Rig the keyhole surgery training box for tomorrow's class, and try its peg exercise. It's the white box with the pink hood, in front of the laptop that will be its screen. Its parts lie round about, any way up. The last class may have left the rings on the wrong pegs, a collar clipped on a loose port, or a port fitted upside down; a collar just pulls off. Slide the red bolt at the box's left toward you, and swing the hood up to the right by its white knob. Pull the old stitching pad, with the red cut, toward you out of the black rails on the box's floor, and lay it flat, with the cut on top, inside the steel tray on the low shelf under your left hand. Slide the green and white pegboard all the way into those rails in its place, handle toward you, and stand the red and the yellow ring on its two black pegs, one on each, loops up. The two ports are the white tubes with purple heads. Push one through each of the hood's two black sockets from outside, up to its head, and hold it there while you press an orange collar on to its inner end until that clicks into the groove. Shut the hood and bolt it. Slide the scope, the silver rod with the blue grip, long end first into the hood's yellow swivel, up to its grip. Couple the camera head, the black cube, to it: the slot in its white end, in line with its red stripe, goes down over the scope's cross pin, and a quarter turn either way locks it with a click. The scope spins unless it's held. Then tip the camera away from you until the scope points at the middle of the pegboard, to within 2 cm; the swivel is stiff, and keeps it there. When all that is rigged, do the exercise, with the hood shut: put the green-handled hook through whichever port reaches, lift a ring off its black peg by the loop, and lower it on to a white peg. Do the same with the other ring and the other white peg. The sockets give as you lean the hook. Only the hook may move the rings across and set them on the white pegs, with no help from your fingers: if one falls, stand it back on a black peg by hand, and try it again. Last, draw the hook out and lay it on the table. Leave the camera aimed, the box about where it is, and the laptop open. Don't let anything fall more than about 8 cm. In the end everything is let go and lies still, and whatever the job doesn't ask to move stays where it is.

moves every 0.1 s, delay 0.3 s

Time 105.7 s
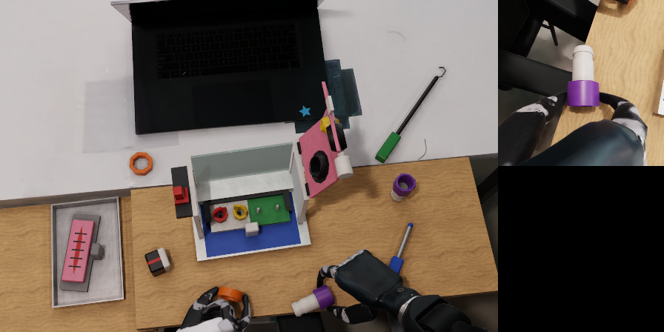C569 R534779300448584484460492591033e612742244 L493779301524535590597500474040e402752246

R509501503501501496490
R507501503
R505500502
R503500501
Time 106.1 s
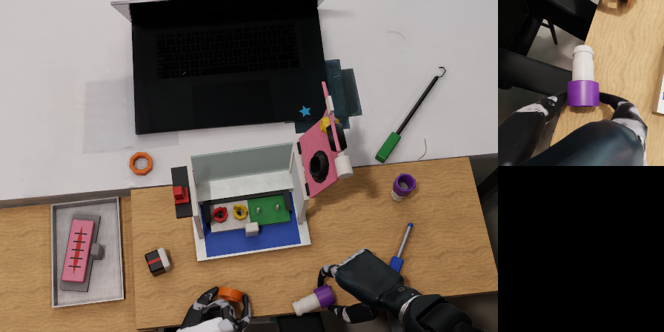C569 R534779301448584485460492591033e610744242 L493779301524535590597500474040e402752246

R502500501
hold
hold
R504485507499501503490 L501487502496500497490
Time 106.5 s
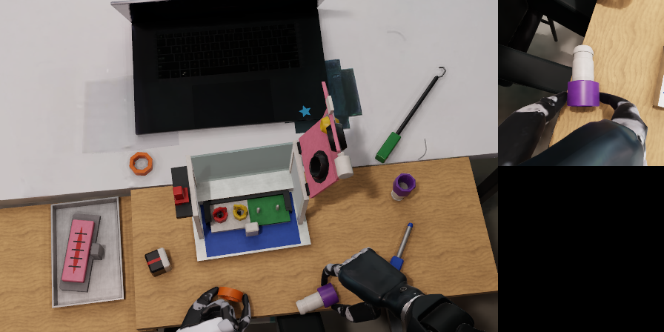C569 R535779301449585485461492592033e609746240 L493779301524535590597500474040e402752246

R507470514499502505490 L502475504493499494490
R510468525501504508490 L502474508493499492490
R511472532503506510490 L502481511492499492490
R511479532502506510490 L502487510491499492490
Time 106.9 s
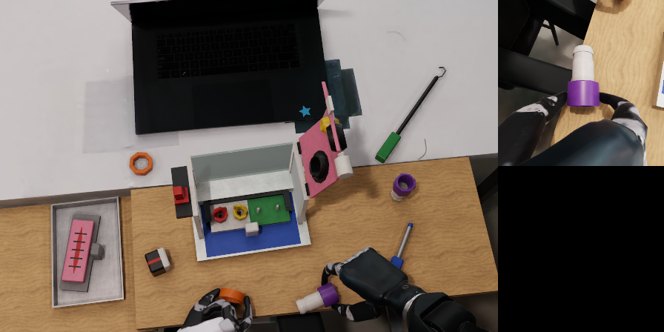C569 R535777301446583484462494592033e609745241 L493777300525539588597497474040e402751247

R510480532501506510490 L502488510491499492490
R511480534501506511490 L503488510491499491490
R510480533502506511490 L504488510491499492490
R509480533502506511490 L505488510491499492490
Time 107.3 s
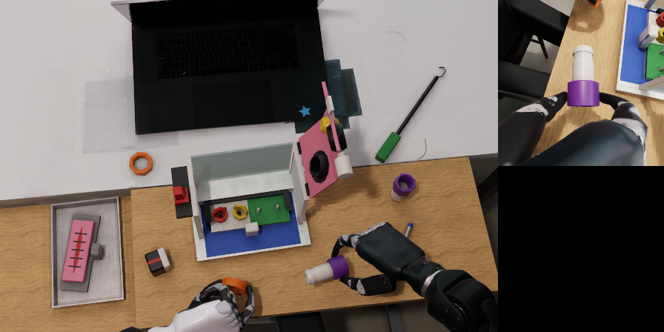C569 R539767312435575488469489594033e610743244 L494771303529548583596483477040e402750250

R508479533502506512490 L505488511491499491490
R508479532502506511490 L505489511491499491490
R508479532501506511490 L504490510491499492490
R507477533501505512490 L505489510491499491490
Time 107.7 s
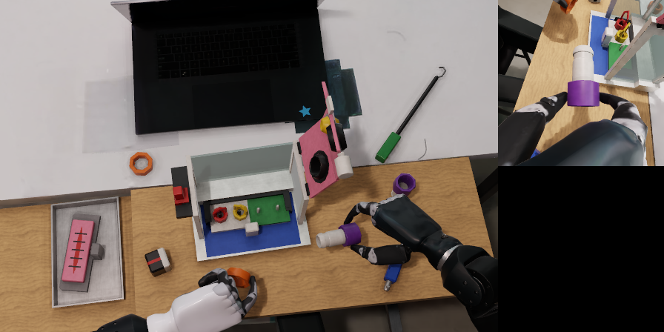C569 R543760324424564494479484596033e609743248 L496767306534556575593469482040e403749252

R506477534502505512490 L505489511491499491490
R500474532502506511490 L506488512489498490490
R494472529502505511490 L506486514487498488490
R493480518501503507490 L507485515486499487490
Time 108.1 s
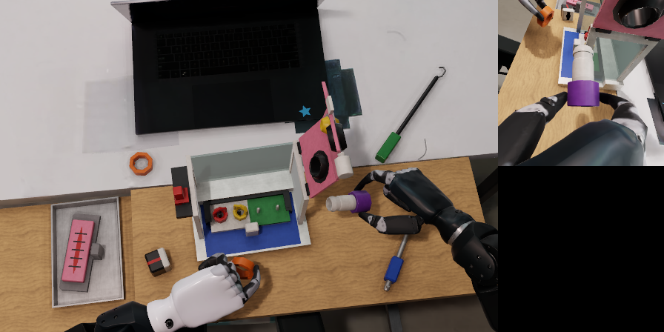C569 R547754335414552500489481598033e606743254 L498764309540563567589456488040e405749255

R497491509501501503490 L507485515486498488490
R499496503 L507484515486498488490
R500497502 L507485514486499487490
R499497502 L506486515486498488490
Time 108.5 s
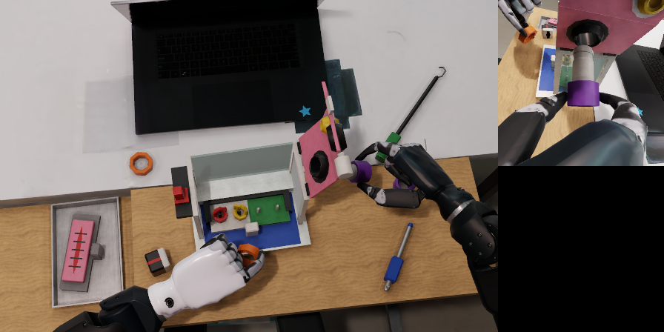C569 R546746344410542505496479598033e602743259 L500760313550568554580440500040e408750257

R499497502 L507485515486498488490
R500497501 L508485515485498487490
L507486515485498488490
L507486514486498488490
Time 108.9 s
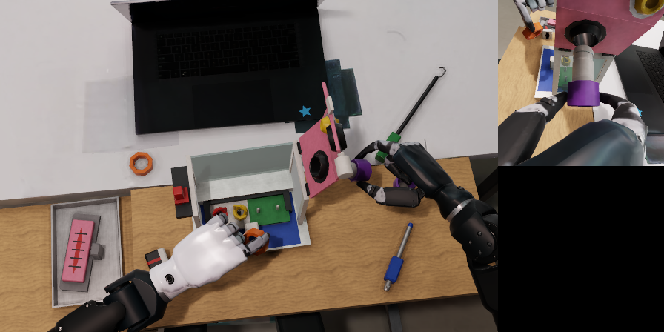C569 R546746344409542505496479598033e602742260 L503755318561568540569429516040e411751260

L507485514486498488490
L507486514485498487490e510499510
L507486515485498487490e511498510
L507487516486498488490
